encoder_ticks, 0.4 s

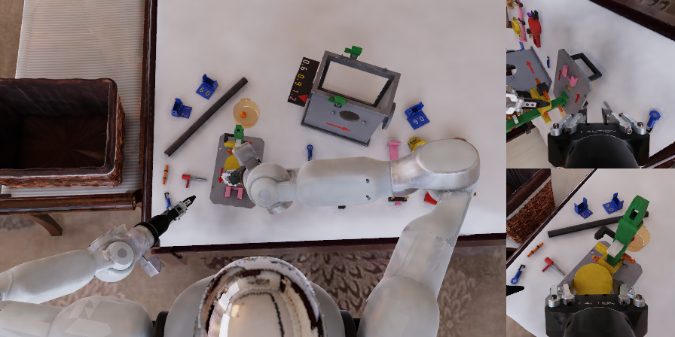R joints 16 61 -77 114 119 -19 58, 430 43 125, 43 27 -86, 53 -85 0, 64. L joints 16 -9 77 -122 54 20 -2, 344 170 83, 63 -49 -60, -23 62 -75, 25. Camera 51 11 1278, 31 -1 -95, 0 -100 1
2233,2741,1174,3342,3400,1829,2712,64,2225,1944,2926,658,2657,2272,2024,25

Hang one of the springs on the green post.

2233,2741,1174,3342,3400,1829,2712,23,2148,1943,2893,607,2698,2186,2309,26
